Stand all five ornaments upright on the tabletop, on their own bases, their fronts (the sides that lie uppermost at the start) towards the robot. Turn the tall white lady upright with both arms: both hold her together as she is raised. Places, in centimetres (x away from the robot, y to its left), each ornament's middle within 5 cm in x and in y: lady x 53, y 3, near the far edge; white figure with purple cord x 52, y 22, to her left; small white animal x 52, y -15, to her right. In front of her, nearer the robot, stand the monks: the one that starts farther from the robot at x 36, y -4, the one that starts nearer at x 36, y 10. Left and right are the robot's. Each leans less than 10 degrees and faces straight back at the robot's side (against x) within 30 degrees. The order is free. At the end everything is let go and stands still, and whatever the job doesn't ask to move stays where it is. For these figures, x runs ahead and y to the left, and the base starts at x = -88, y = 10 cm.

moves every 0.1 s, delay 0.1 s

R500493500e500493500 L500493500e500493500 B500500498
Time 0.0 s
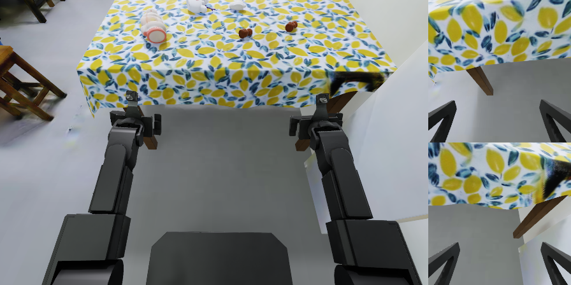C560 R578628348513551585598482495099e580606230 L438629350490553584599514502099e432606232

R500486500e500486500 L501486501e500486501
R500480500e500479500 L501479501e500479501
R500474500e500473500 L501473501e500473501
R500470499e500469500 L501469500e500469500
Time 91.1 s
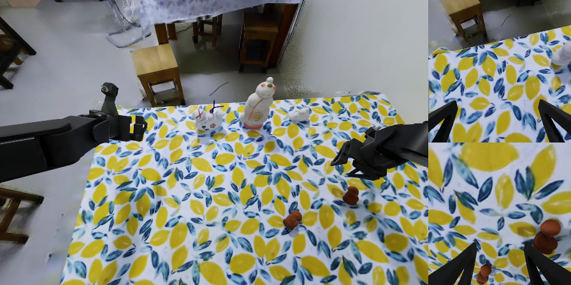C560 R597637308481598501583517447057e637545256 L436618337512575566599499483096e378543269

R535497486483506502500 L496499501
R527496495491504499500 L498499501
R525496497493504499500
R520496493490503501500
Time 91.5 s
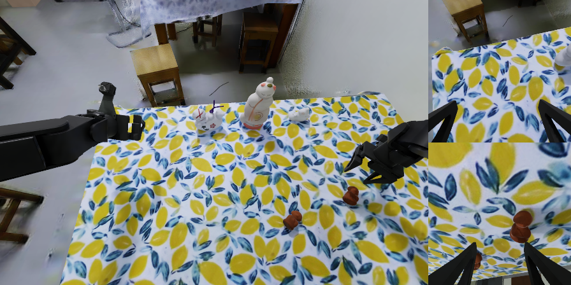C560 R606638302476595481579508440057e637544257 L435618338511574566599500484096e378543269

R523496495491504500500
R516496500495503500500
R511499499496502500500
R509500498496501500500
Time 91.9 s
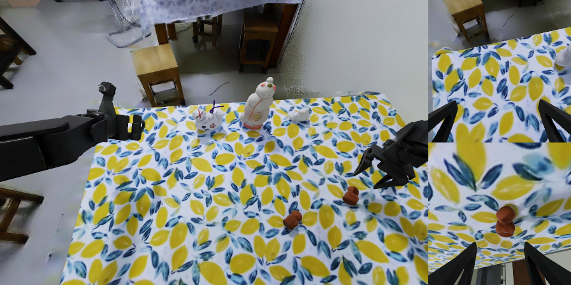C560 R612638298474592471577502436057e637543258 L435618338511574566599500484096e378543269

R507501499497501500500
R503500501498501500500
R500501502
R498503503
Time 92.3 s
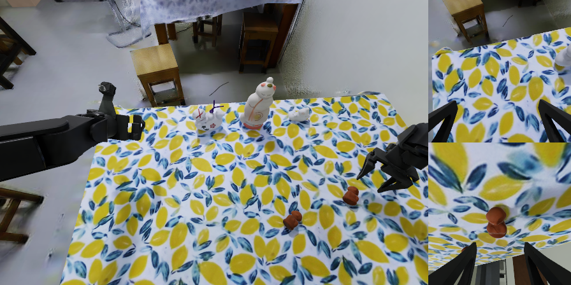C560 R614640296473590466576498435057e637543259 L435618338511574566599499484096e378543269

R497504502
R498503501
hold
hold
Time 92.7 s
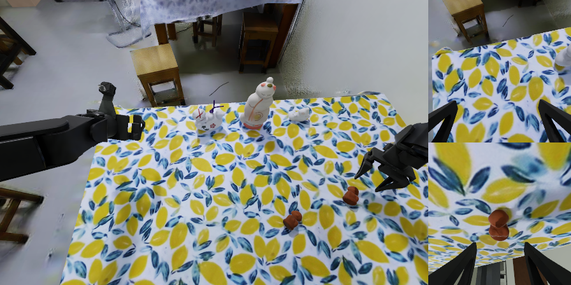C560 R613641297473590467576499435057e636544260 L435618338511574566599499484096e378543269

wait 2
R493509493500501500500
R487519487500502500500
R482526483
R484525487500501502500
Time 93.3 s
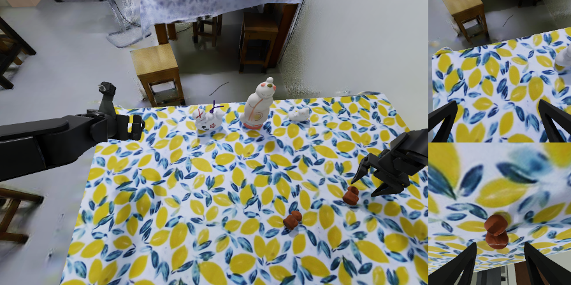C560 R612647294474591467575498434057e635547259 L435618338511574566599499484096e378543269

R489519493
R495514494
R498507499e498510494
R498502501e499508494
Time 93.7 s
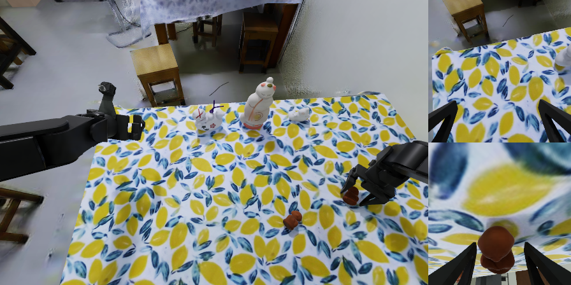C560 R608654290473591467575499434057e634553259 L435618338511574566599499484096e378543269

R498500502
R499497502
R500497503
R499497502
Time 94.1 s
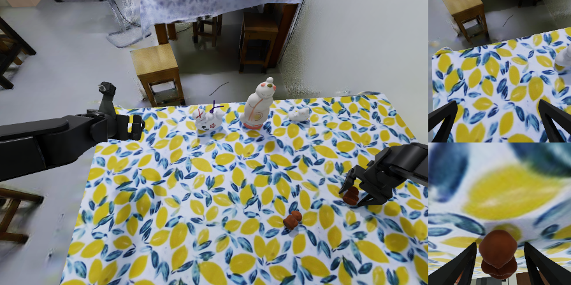C560 R607655290473591468575499434057e633555257 L435618338511574566599499484096e378543269

R500498502500501500460
R500498501500501500460
R499498501500500500460
R499498501500500501465
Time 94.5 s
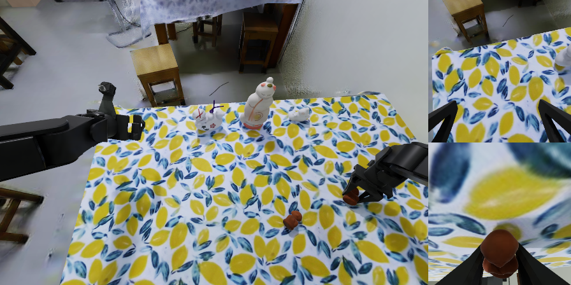C560 R607655290473591468575499433036e633555257 L435618338511574566599499484096e378543269

R499498501500500501465
R500499501500500500465
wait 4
R500494499
R501489499
R499481501
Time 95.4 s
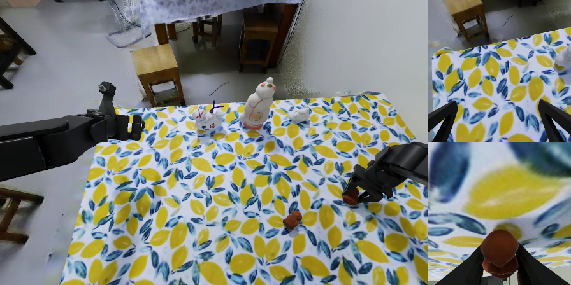C560 R607655290472590467574499433036e633554257 L435618338511574566599499484096e378543269

R497473505
R494470512
R489471515
R491480510
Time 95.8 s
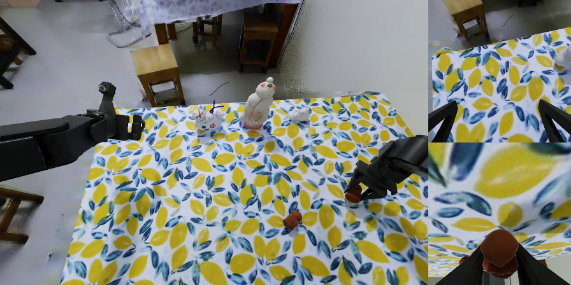C560 R605648291473590466574497433036e635551257 L435618338511574566599499484096e378543269

R497488506
R502493501
R503494501
R503494501
R503494501
R502495501
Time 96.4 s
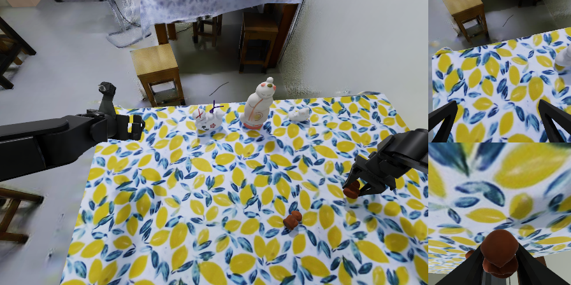C560 R603645293472590467575499434036e635550258 L435618338511574566599499484096e378543269

R501496501
R500497501
R500498501
R501498501
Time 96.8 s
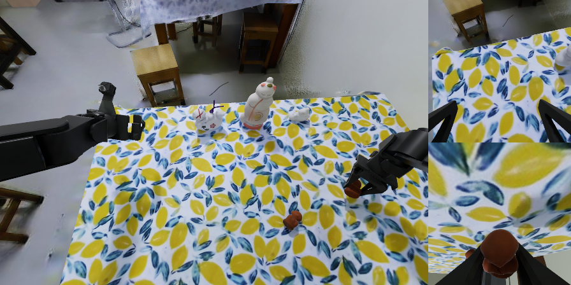C560 R603645293472590467575499434036e635550258 L435618338511574566599499484096e378543269

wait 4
R497499502503499499490
R494500505506498498490
R487501507510495497490
R482502507513493496490
R477504505514491496490
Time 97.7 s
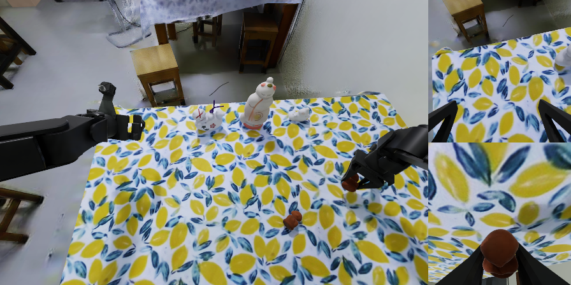C560 R602644299478595479577504436036e635550257 L435618338511574566599499484096e378543269

R476504505515491495490
R475504507515491496490
R472504507515490496490
R470506507515491496490
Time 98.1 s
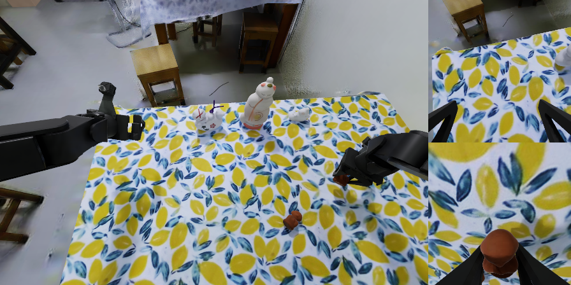C560 R597644304489599501583510446036e635552255 L435618338511574566599499484096e378543269

R467506507515490497490
R469506506514491497490
R470505507514491497490
R469506507515491496490
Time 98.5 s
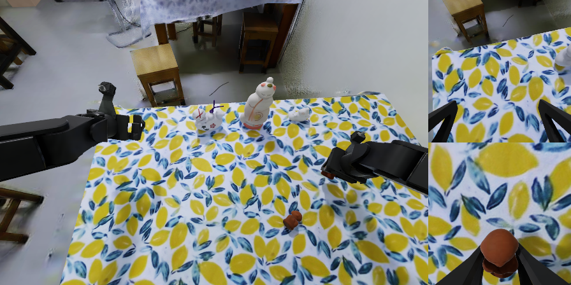C560 R590644310496597524590514458036e633557254 L435618338511574566599499484096e378543269

R470507506514491496490
R468508503513490497490
R470508503514491496490
R470508504514491496490e486523498
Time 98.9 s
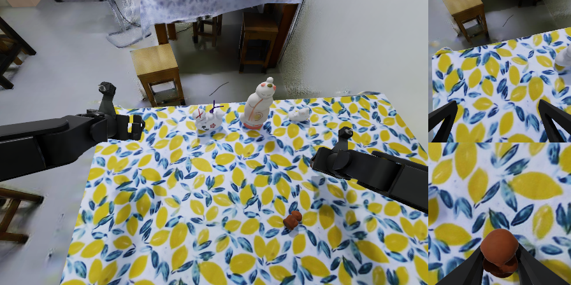C560 R583644318501588547595515471036e630563255 L435618338511574566599499484096e378543269

R469509503513491496490
R470509503513491496490
R473509505514491495490
R475511505513492495490
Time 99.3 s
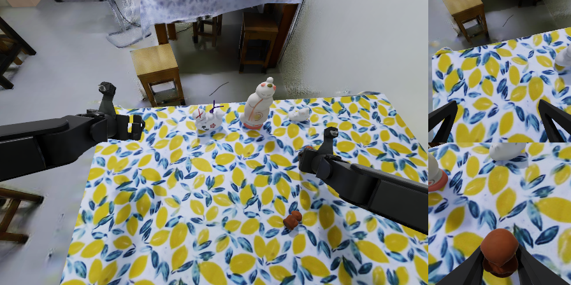C560 R573642324500574567598512486036e625570256 L435618338511574566599499484096e378543269

R476513504513493495490
R476512505514492494490
R476512505513492494490
R478514504512493494490
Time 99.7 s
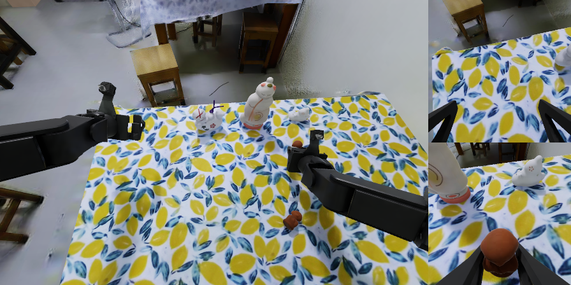C560 R566642330498555583600506499036e620575258 L435618338511574566599499484096e378543269

R480513504511494495490
R486513499505496497490
R492518494501498498490
R494519494
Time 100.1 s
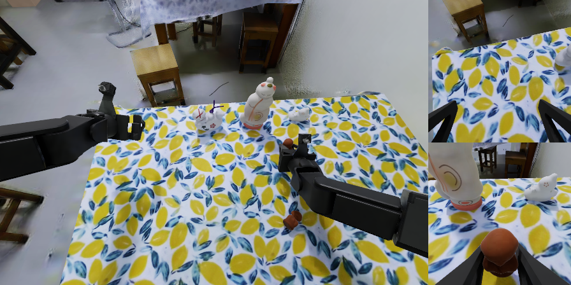C560 R561643333495543590600501505036e615580259 L435618338511574566599499484096e378543269

R493521493499498499490
R492518493
R494515493
R493515492
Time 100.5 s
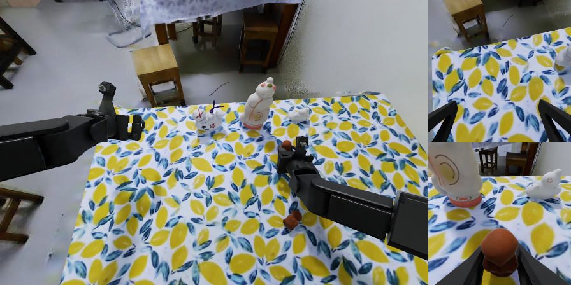C560 R561647334495542591600500506036e613581260 L435618338511574566599499484096e378543269

R492515492
R493516492
R494515492
R493512492
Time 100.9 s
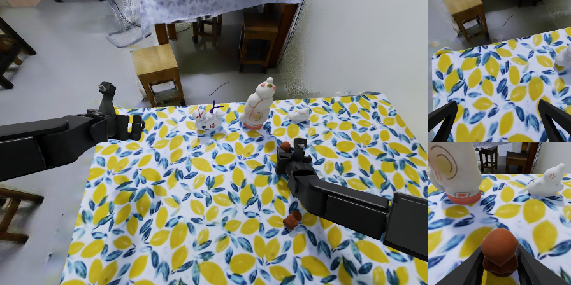C560 R560650334495542591600499506036e612582260 L435618338511574566599499484096e378543269

R493509492
R493508492
R493508492
R493508492
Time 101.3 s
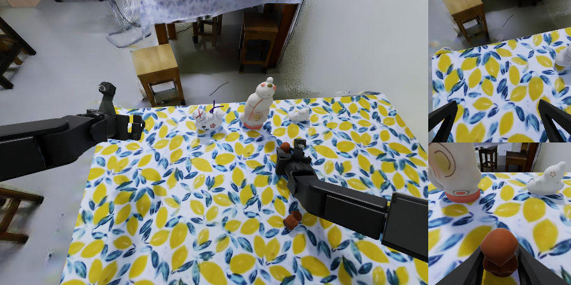C560 R560651334495542591600499506036e612583260 L435618338511574566599499484096e378543269

R494506493
R496503496
R498502497
R498502497
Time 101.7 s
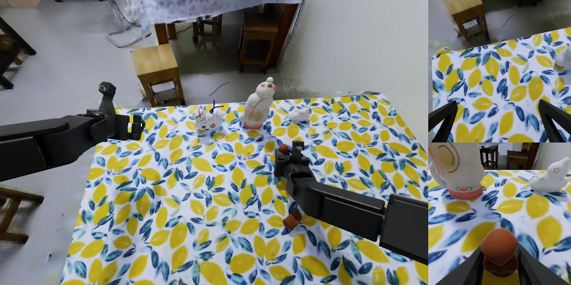C560 R559652333494542590600499506036e611584259 L435618338511574566599499484096e378543269

R498501498
R499500500
R499500500500500500529
R499500500500500500529
R499500500500500500527
R501497502501500500507
R503495504
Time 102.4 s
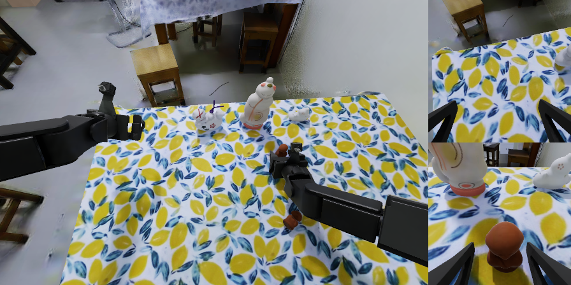C560 R558653332494543590600500507063e610584259 L435618338511574566599499484096e378543269

R503496503
R503496503
R503489498
R503482492
R501476484497501502500
R501475477494502504500
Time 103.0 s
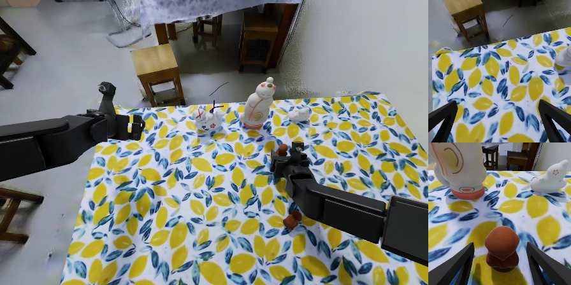C560 R559650331495543590600499506063e612583258 L435618338511574566599499484096e378543269

R499481476490504507500
R499489477485506509500
R499490481485507509500
R501489482485507509500
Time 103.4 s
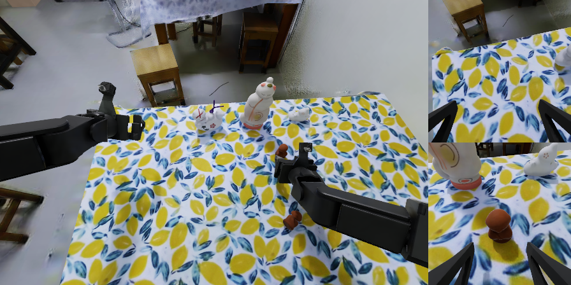C560 R560646322498558581600506498063e617580256 L435618338511574566599499484096e378543269

R501490481484507509500
R503490481484508509500
R502490481485508509495
R502490481485507508495
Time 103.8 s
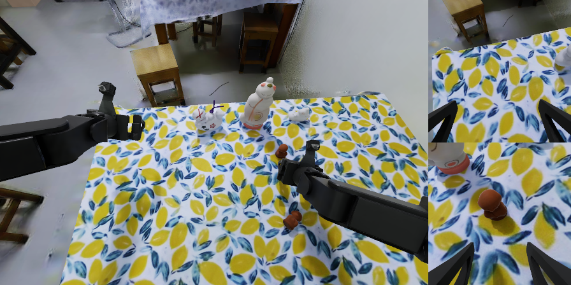C560 R561645314498576565597516484063e620578254 L435618338511574566599499484096e378543269

R502491481484507508495
R503490483485508508500
R503490484485508508500
R503491482484508508500
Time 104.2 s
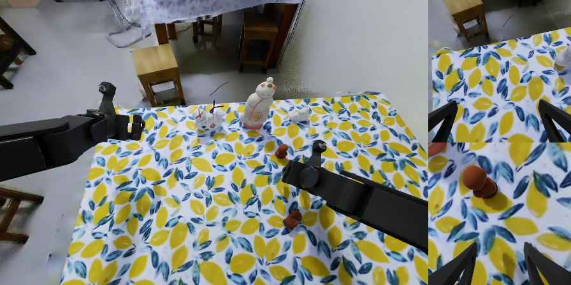C560 R561644306495589545593521469057e622576252 L435618338511574566599499484096e378543269

R504491482485508508500
R504491482485508508500
R505492481484507507500
R505492482485507507500
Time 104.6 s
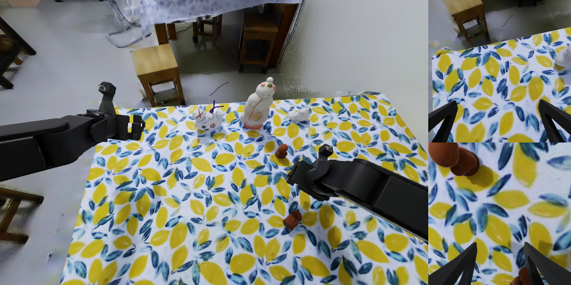C560 R562643298488597522586521454057e623575250 L435618338511574566599499484096e378543269

R505492484485508507500
R506493483484509507500
R507494483484508506500
R509496483484509506500
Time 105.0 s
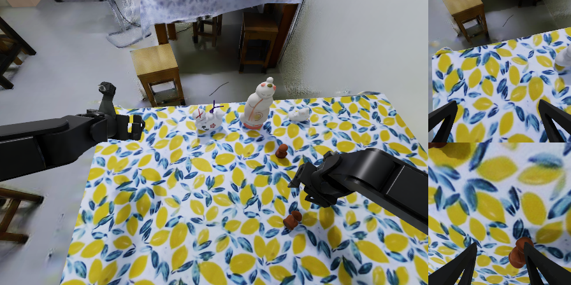C560 R561641291478597501579519441057e625574249 L435618338511574566599499484096e378543269

R509496482483509506500
R510497482483509506500
R510497483484509505500e502500490
R510497485485508504500e501502489
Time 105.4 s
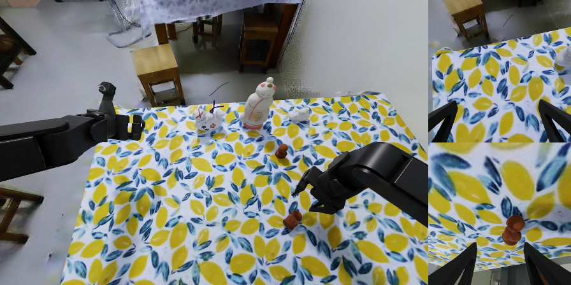C560 R562639283467592480570510430057e626573247 L435618338511574566599499484096e378543269

R505499490490506503500
R501501493494504502500
R498503493495503503500
R496503491495502503500
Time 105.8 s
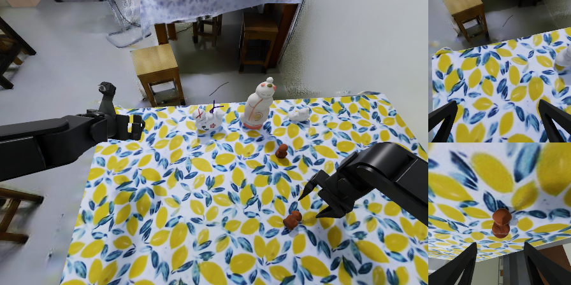C560 R565639279462588471565503424057e626574244 L435618338511574566599499484096e378543269

R496504493497502502500
R494505495e494509494
R493506495
R493504497
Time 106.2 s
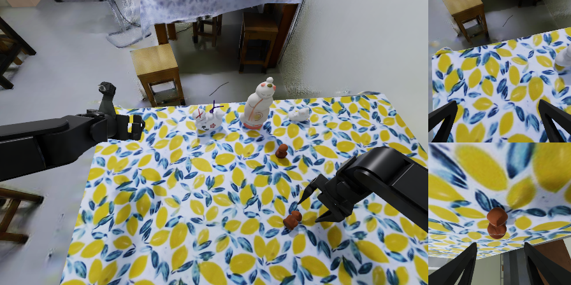C560 R564641277461587469564501423057e625575243 L435618338511574566599499484096e378543269

R496500498
R498498499
R498498499
R498498499
R498498499
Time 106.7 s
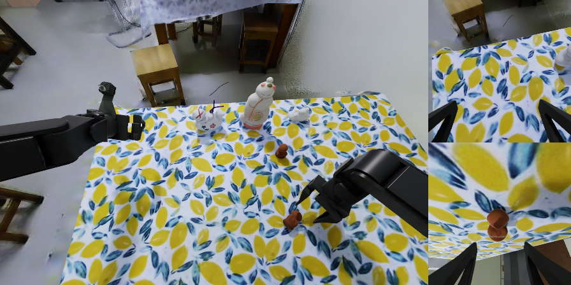C560 R563642277460586469563502423057e624577242 L435618338511574566599499484096e378543269

R498499499
R498499499
hold
hold
hold
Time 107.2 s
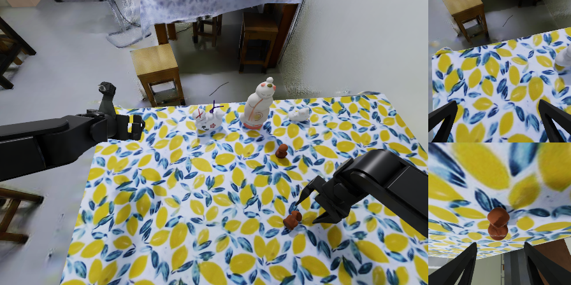C560 R563642276459586469563502423057e624578242 L435618338511574566599499484096e378543269

hold
R494508497
R488517494500502500500
R485524489
R487526489
R494520493
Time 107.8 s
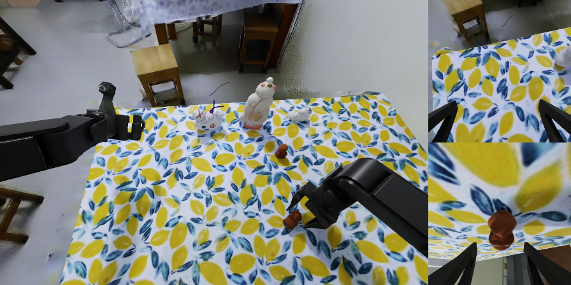C560 R557648274458585470562503421057e620582240 L435618338511574566599499484096e378543269

R496515495
R499509496
R500506497
R502503498
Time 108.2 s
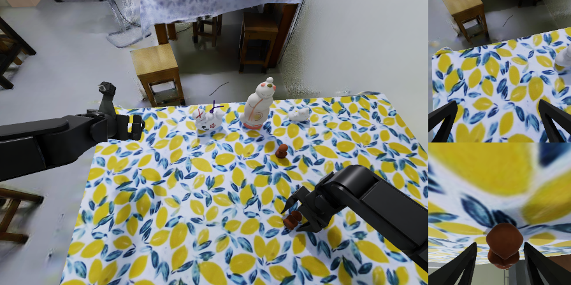C560 R555653273457585470561503421057e618585238 L435618338511574566599499484096e378543269

R502502499
R501502499
R501501499
R502501499500500499460
R501500499500500499460
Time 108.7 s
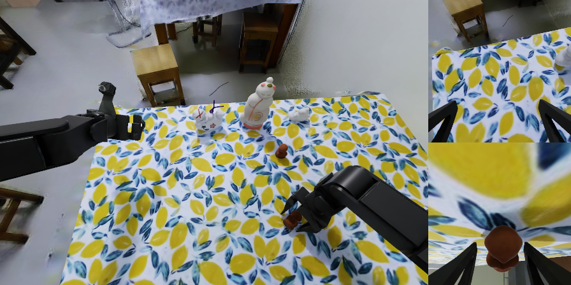C560 R556654272458585470561502421050e617585238 L435618338511574566599499484096e378543269

R501500499500500499460
R500500500500500500468
R500500500500500500468
R501500499500500499468
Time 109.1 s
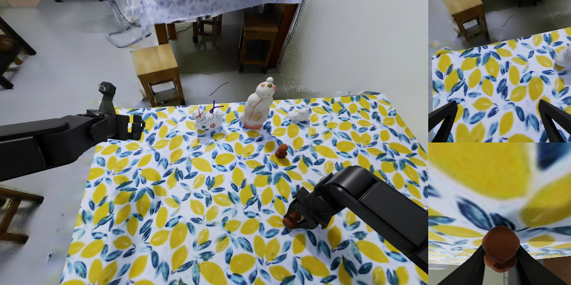C560 R556654272458586470561502421034e617585238 L435618338511574566599499484096e378543269

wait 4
R500495500
R500490500
R499481503
R496474508
R493470517502499502490
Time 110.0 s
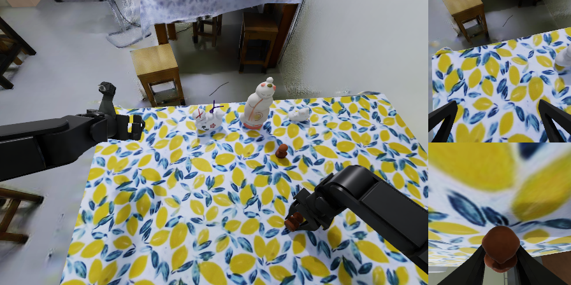C560 R556652271460586468561498421034e617585239 L435618338511574566599499484096e378543269

R491470522503499502490
R493478522504500502490
R493487511503500503490
R496492505
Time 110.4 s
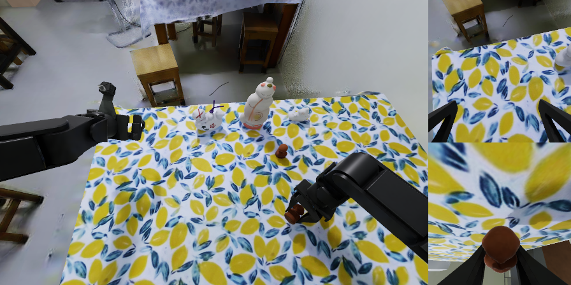C560 R555645275460586468561499421034e617585242 L435618338511574566599499484096e378543269

R497493505
R497493506
R497493505
R498494504
R498495504
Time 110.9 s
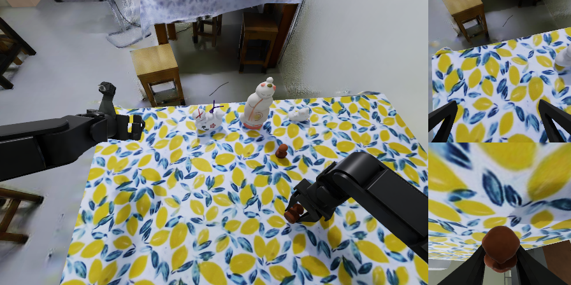C560 R554645275459586469561500421034e617585242 L435618338511574566599499484096e378543269

R500496503
R500497502
R500498501
hold
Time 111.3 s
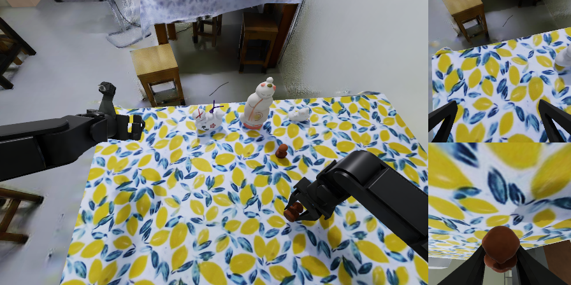C560 R554644276459586470561501421034e617584243 L435618338511574566599499484096e378543269

hold
R499499503502496499490
R497500505505492498490
R497501508509487496490
R498502509511485494490
R499501509511484494490
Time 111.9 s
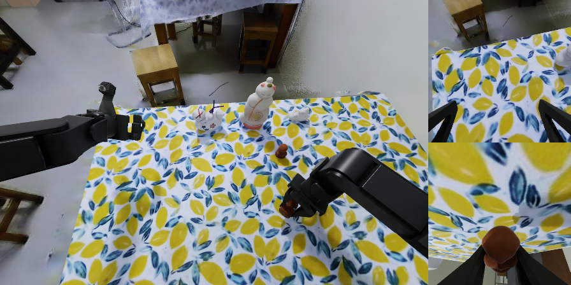C560 R551644279463589473570507429034e617583248 L435618338511574566599499484096e378543269

R499501510511483495490
R499501509511483495490
R500502510512484495490
R498502510512485496490
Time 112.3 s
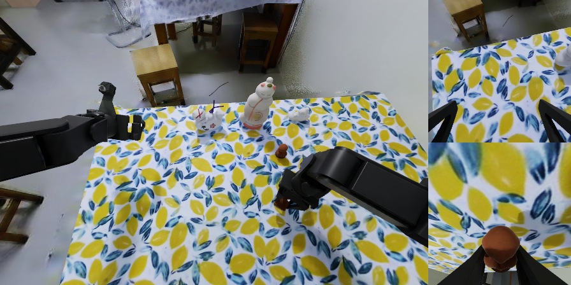C560 R548644285473595481585514448034e617579257 L435618338511574566599499484096e378543269

R499502509512485496490
R499502511513485497490
R499502511513486497490
R499502512513487497490
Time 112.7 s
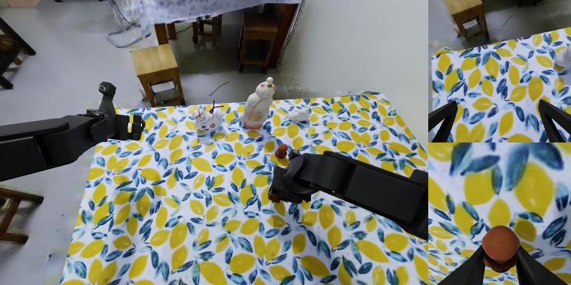C560 R544645290478597495593520470034e616576264 L435618338511574566599499484096e378543269

R497502512514486498490
R497502514515487498490
R497502514515489497490
R496503515515490498490
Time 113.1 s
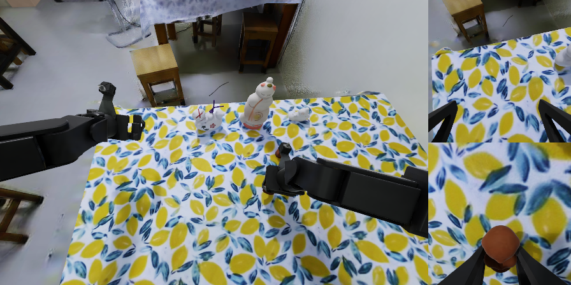C560 R541645297479597513597523492034e615574268 L435618338511574566599499484096e378543269

R493503516516490499490
R494504517516493498490
R493506517516494498490
R489506518516496499490
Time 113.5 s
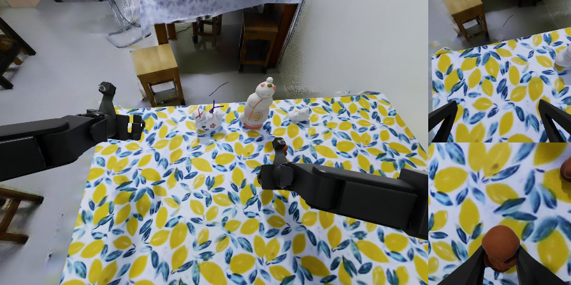C560 R537644305476591534597522510034e613575269 L435618338511574566599499484096e378543269

R490507516515498498490
R490508515516499497490
R489511511515500497490
R489512509514502497490
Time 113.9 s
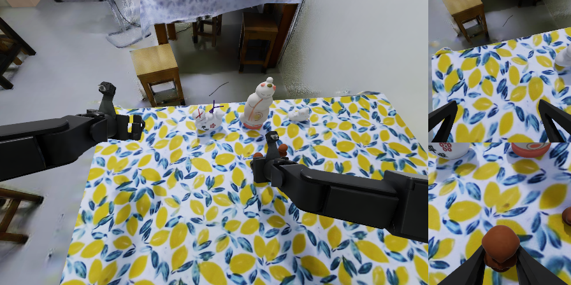C560 R532643316476579557597517518034e609578270 L435618338511574566599499484096e378543269

R490511512514503496490
R491510513514504495490
R491510514515505494490
R491512512513505493490
